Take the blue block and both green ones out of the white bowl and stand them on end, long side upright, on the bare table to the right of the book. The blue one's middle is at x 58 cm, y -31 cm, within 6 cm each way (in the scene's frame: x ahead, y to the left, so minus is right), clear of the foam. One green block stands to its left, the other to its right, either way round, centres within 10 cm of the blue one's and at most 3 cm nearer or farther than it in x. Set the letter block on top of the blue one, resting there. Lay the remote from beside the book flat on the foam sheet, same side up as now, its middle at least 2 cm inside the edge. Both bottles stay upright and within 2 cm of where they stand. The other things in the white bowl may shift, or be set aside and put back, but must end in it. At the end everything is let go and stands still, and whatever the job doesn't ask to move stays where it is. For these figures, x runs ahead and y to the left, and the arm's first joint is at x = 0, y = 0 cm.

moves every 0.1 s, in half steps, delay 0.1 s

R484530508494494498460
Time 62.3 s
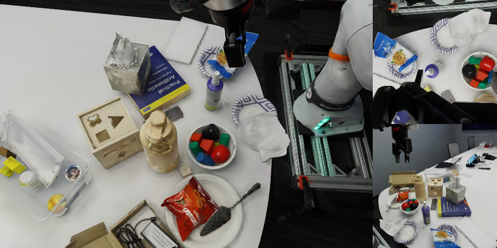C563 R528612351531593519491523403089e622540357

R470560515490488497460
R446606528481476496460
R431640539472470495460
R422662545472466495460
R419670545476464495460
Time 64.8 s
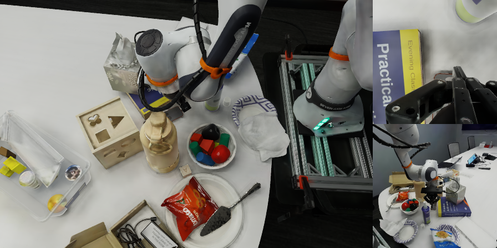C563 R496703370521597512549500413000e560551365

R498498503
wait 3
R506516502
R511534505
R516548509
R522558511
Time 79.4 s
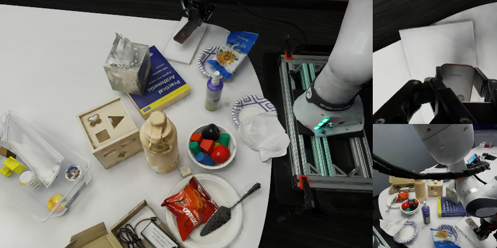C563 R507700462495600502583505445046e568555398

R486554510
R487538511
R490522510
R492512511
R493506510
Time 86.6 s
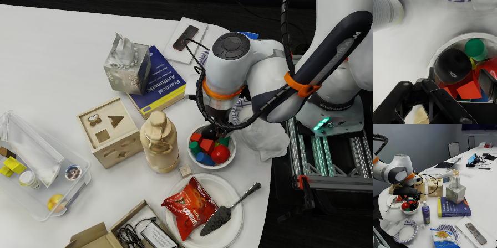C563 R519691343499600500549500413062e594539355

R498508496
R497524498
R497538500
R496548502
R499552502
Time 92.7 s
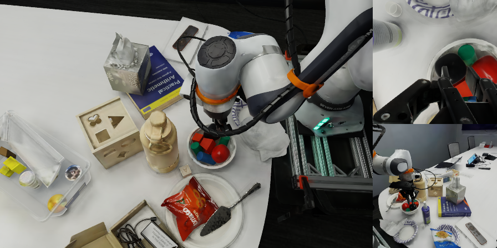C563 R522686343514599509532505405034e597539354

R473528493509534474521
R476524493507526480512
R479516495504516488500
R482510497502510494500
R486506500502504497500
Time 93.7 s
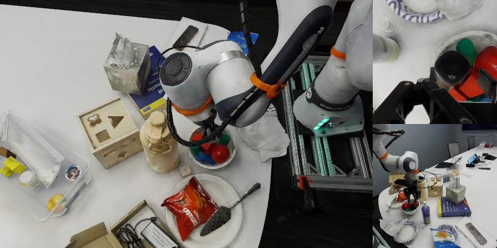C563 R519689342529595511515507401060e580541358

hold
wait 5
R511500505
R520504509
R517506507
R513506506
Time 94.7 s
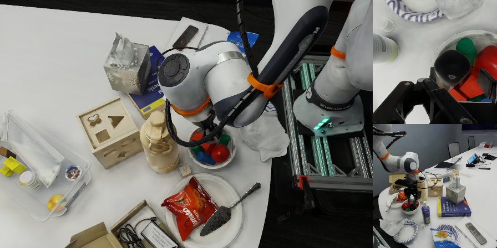C563 R519690342530595511515507401060e578542359

R513520506
R514534508
R519548508
R518556506
R515550506
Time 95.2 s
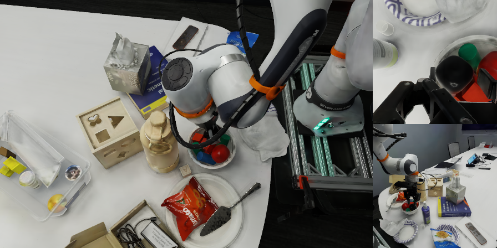C563 R521693343531594513515508401060e577542359

R512542504
R507530505
R503520502
R500512503
R500510503
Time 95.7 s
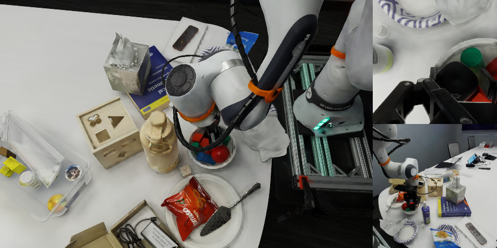C563 R523698343532594512515508401060e573544361

R500510503
R503508502
R503506502
hold
hold
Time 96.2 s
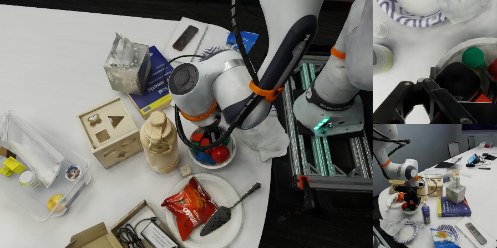C563 R523700343530595511514507401060e573544361

hold
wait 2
R500502497
R500504497
R500504497
R500504497
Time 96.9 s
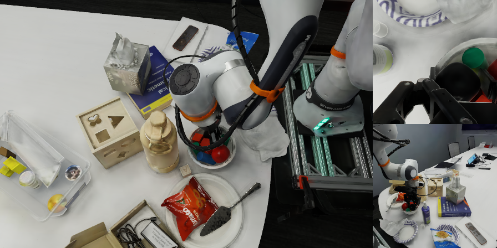C563 R523700343530595511515507401060e573544361

R501504498498502499460
R501502498498502499460
R501502498498502499460
R501502496498502499460
R501502496498502499460
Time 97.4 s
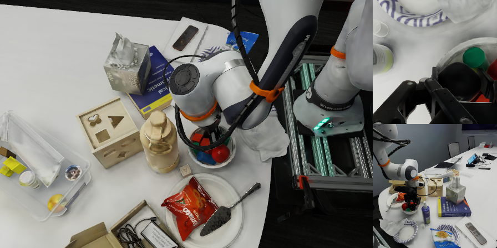C563 R523700344530595511515507401055e573544361

R501502496498502499460
R501502496
R501502496
R501502496
R501502496
R501502496
R501502496
R501502496
R501502496
R501502496
R501502496
R501502496
R501502496
R501486496
R499472494
R498456496
R498442499
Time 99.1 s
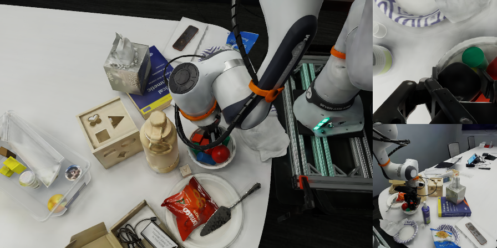C563 R523700343530595510512506401055e573544360

R496416502
R491394506503494500490
R494408508503494502490
R497430510503494502490
R505454511504494501490
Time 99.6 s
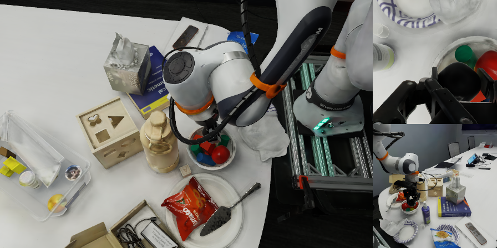C563 R521689341530595509512506401055e581541358

R509470509503494500490
R510478510
R509478509
R507480507
R505484506
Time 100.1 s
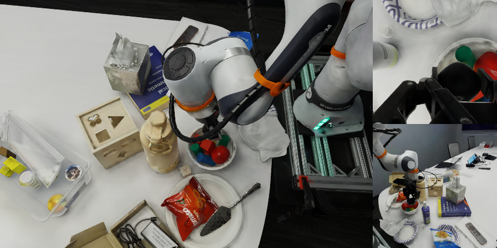C563 R521687342530595510514506401055e584540357

R504490505
R505496503
R503502502
R502504501
R500504500
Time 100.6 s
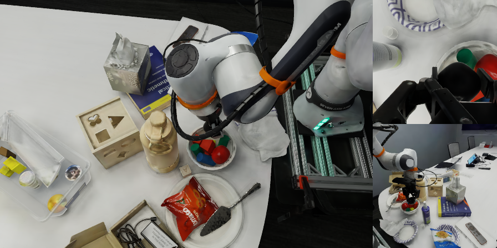C563 R522685343530595511515507401055e587540356

R498504499
R496504499
R496504499
R496504499
R496504499
R496504499
R496504499
R497502498
R497504498
R497502498
R497502498
R497502498
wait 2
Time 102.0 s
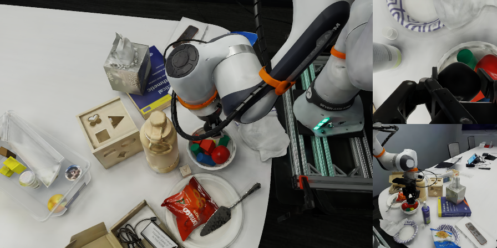C563 R522685343530595511514507401055e587540356

hold
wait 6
R483496510496518499490
R467494518493534500490
R446492531487560498490
R433492539482576497490
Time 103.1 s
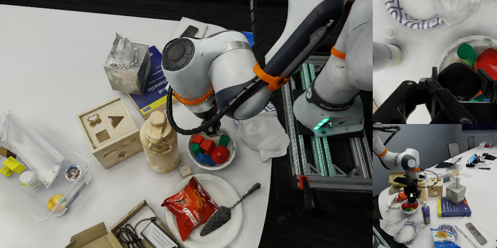C563 R518684344529595504502504400055e584540358

R432496537481588489490
R434500534481592482490
R445508522480594473490
R452512512479592471490
R457520509481590464490
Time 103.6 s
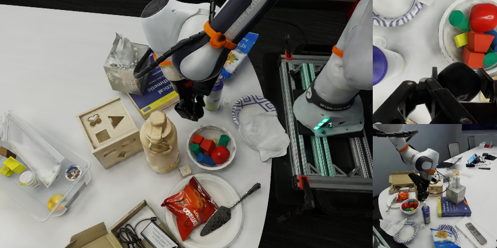C563 R507684352530593478453494412055e577543365

R461524509485588460490
R468530507486580458490
R473536503487572459490
R482556497492548470490
R489574495495528479490
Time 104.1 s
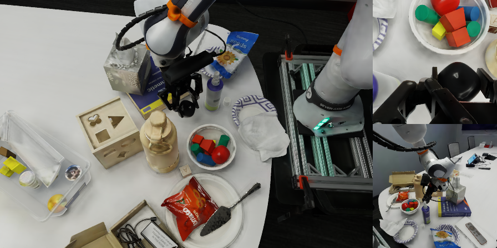C563 R501690355530584454415500447055e565549375

R494574491496514488490
R494572491500508493490
R495556494501506496490
R496542495
R498526496
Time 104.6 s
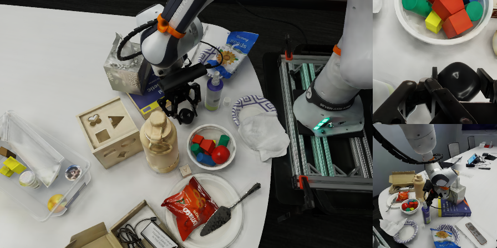C563 R500702354531580449412505453055e556556380

R498512496
R500504497
R500502497
hold
hold
hold
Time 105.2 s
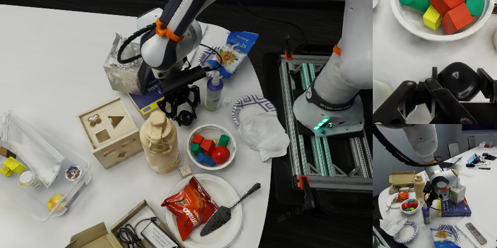C563 R500704354531580449411505454055e554558381

hold
hold
hold
hold
hold
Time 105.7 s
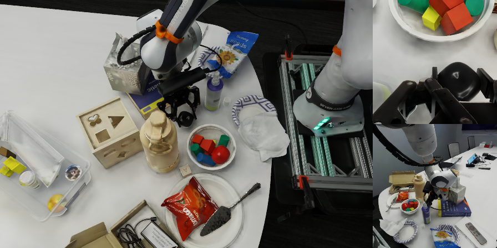C563 R500704354531580449411506454055e553558380

hold
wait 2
R500496500500498500514
R500496500500498500514
R500496500500498500514
R500496500500498500508
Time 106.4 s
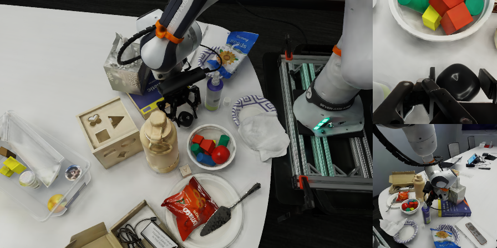C563 R500704354531580449411506455065e554557380

R496464509
R493432517
R500414514511516491500
R512406511526534481500
R536416498540552472471
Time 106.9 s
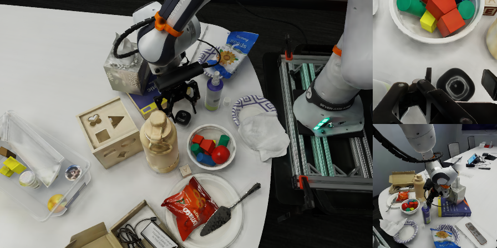C563 R497698355530581450409508459069e557554378

R562430485550562464471
R587446474550574464474
R600456470551582470484
R606468472549588476493
R610474473548592480500
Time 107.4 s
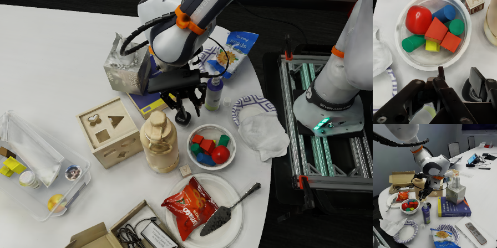C563 R506686349527588461407534512040e573544367

R612486467538594488500
R611498461528594495500
R597522463520578499500
R581544472516560502500
R556550481510536503500
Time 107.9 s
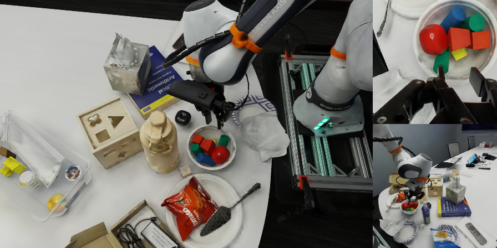C563 R522687341513593466430533563040e591539359

R535552485506520502500
R517536493504510501500
R507524497
R502516497
R501512498
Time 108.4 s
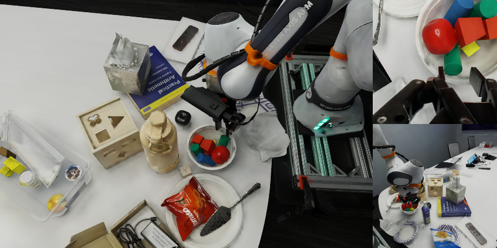C563 R527692340509594467435531570040e592539358

R501510496
R501510496
R502510497
R501508498
R500504500
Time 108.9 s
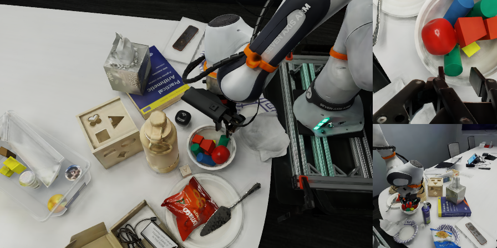C563 R527694339510594468435531570040e591539358

hold
hold
R496498499
R496498499
R496498499
R498498499
R498498499
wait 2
R501512496
R503526490
R504536488
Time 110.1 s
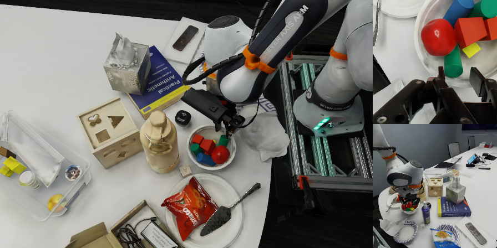C563 R527694339509594468436530571040e589539358

R505542486
R504538488
R501530491
R499520494
R498512496
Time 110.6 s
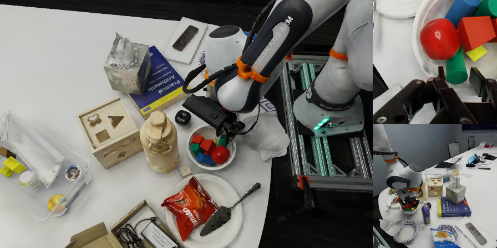C563 R528699337510594468437531571040e583540358

R498508496
R500504497
R500504497
hold
hold
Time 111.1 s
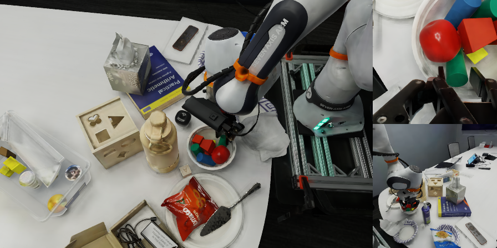C563 R527700336510594468436531570040e581541358

R500502503500498500460
R500500503500498500460
R500500503500500500463
R500500503500500500472
R500500503500500500472
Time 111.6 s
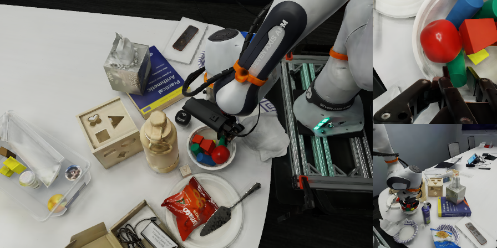C563 R528701336510594468435531570029e581541358

R500500503500500500472
hold
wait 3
R499482512
R498464523
R498436530
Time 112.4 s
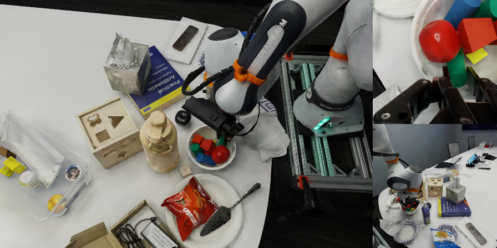C563 R527700338509594468435530570029e584541358

R498410533
R501378530
R505356528
R510384524
R515422520
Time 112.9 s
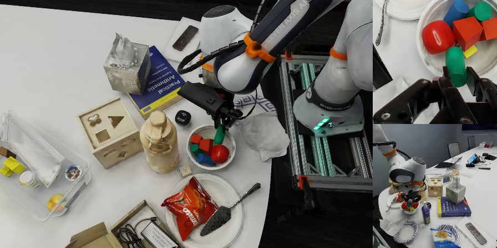C563 R524686340510593465434532568029e595538358

R520460517506504499490
R526486519506504495490
R524496517505502493490
R523496516505502493490
R517494514503502495490
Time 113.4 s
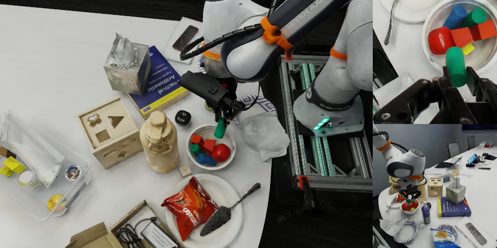C563 R525680341509594466434531568029e606538356

R510494510
R505494503
R503496500
hold
hold
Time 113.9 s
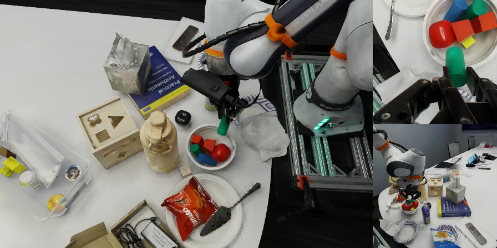C563 R527679343510594467435531570029e608538355

hold
hold
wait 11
R477492523503496502490
R458484546504492505490
R424468586507488507490
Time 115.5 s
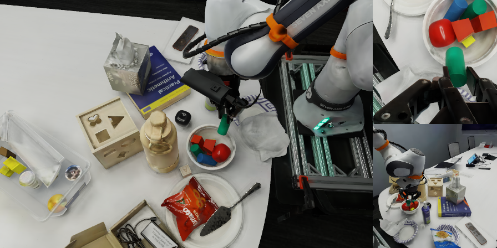C563 R526678344510594469435530569029e608538355

R400458613507484510490
R389456635507480510490
R385458644507478510490
R391466650514472505490
R395472651519468501490
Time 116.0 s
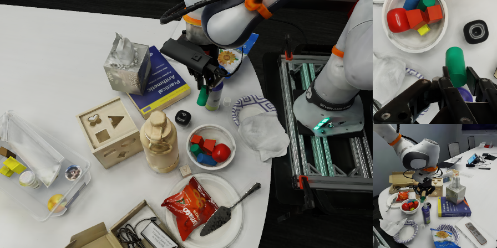C563 R510671367505597477426519565029e601538358

R400480655524466497490
R403484657527464497490
R407492662528462495490
R410496664529462494490
R412504668529462494490
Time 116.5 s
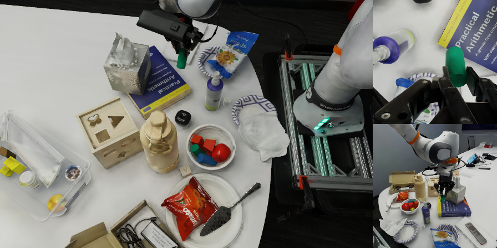C563 R494666397507600497414508551029e587540367

R412510668531462495490
R411522667526466491490
R406530666523472492490
R400544665519478491490
R400554665517480490490
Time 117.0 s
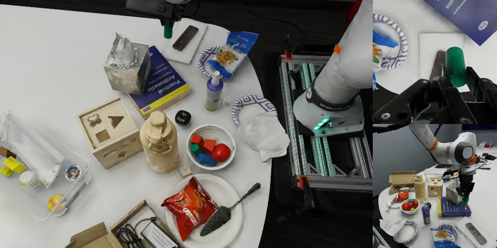C563 R481668432511598519406504534029e570547379

R399562663515482489490
R398568661516482487490
R404572645516484487490
R410574630516484487490
R426582597511486491490
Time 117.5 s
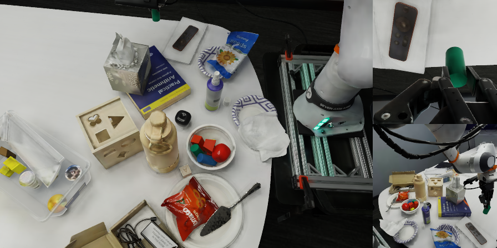C563 R468680461515594530404507527029e554562392

R439586569507490493490
R453588538505492496490
R464586519504494498490
R468568507503492500490
R470552504503494502490
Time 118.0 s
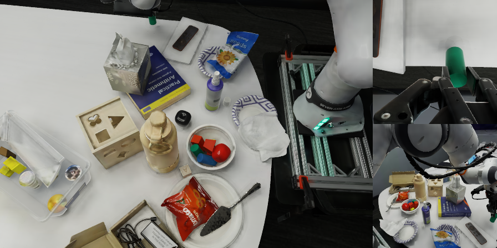C563 R464695469518593531404510525029e544576398

R472534502505494503490
R473524500505494503490
R474514499505494503490
R475506497505496503490
R478504497505496503490
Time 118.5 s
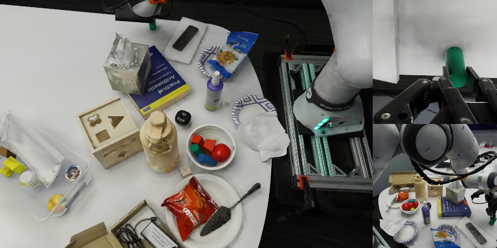C563 R463701470517593531403510524029e542580399

R478504497505496503490
R478504497505496503490
R478504497505496503490
R481504496
R486504495
R492504497
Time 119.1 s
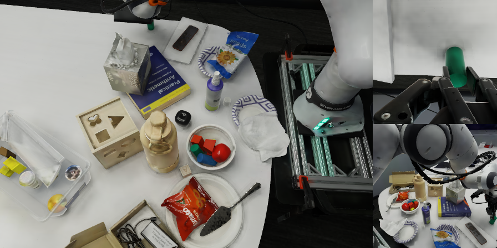C563 R461701469516593533403508522029e541581398

R498504499
hold
hold
hold
R502502501498500499518
R502502501498500499518
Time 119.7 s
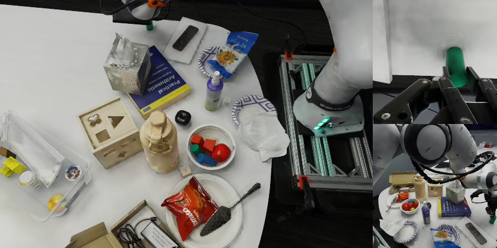C563 R460701469515593534403508522029e541581398

R502502501498500499518
R502500501500500500511
R497460493
R497424483
R522390455499496502500
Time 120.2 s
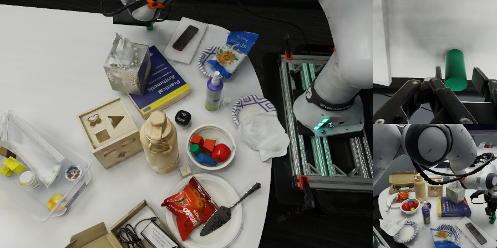C563 R459701470515593534403507522047e542579397

R552366424496494499500
R592356391494490498500
R623354369492486497500
R643356354491484496500
R652360348492482497500
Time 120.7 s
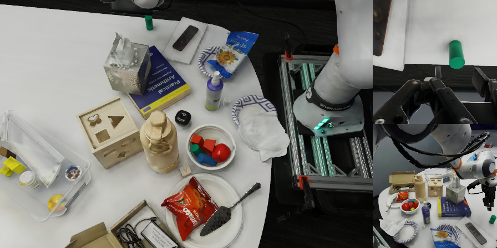C563 R463682460511593534402505519047e551565391

R652374341491482499500
R653386334493482500500
R646406322488474499500
R640424310487468498500
R630446303483458496500
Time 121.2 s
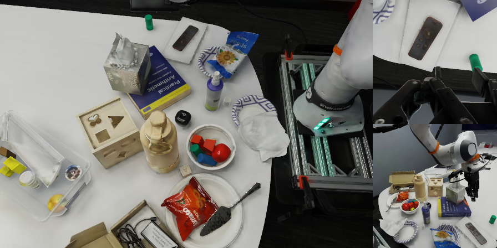C563 R481662435507594532400505508047e575545376

R621464299482452494500
R612484297482450494500
R604498299482450494500
R599512303482448494500
R591520307482446494500
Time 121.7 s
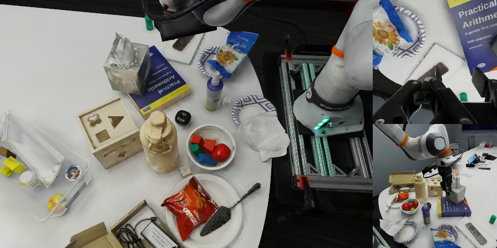C563 R495658400502597524403508479047e597538363

R585530318481446496500
R580538326482448497500
R575548340482448497500
R572558347484448498500
R566568355482448497500
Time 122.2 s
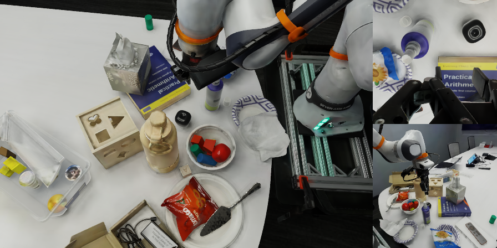C563 R506664366499599515415507448047e607538359

R563576363483448496500
R558586370483448496500
R553594373483448493500
R545600399485458494500
R537604423489468495500
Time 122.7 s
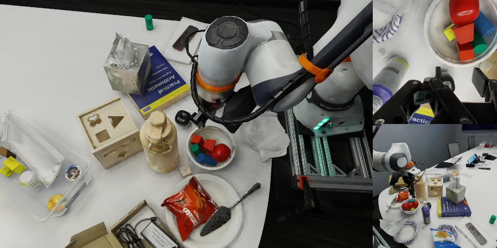C563 R514678340497600505436502423047e603538358

R527590455493482495500
R522578476496490495500
R516550492498494496500
R511528498
R509510501
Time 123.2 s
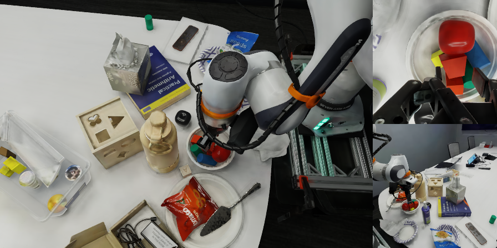C563 R517692332499600501443500417047e589539356

R505500503
R505498503
R505498503
R507498505
R507498505
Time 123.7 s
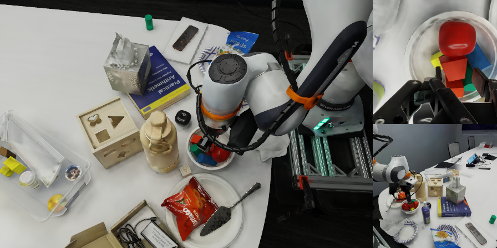C563 R517693332499600501445500417047e587540356

R507498505
R507498505
R507498505
R507498505
R505498503
R502496504
